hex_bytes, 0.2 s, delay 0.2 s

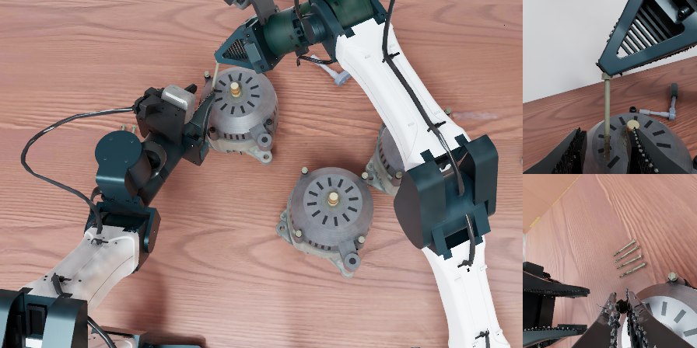R -103 692 451, -87 48 1, 32 55 77, 8. L -140 716 395, 46 13 88, 88 6 -47, 24. Camera 921, -6 93 35, 100 7 0

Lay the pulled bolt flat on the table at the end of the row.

7FF8078007FF80980BF817FD7FB810800800800BD1
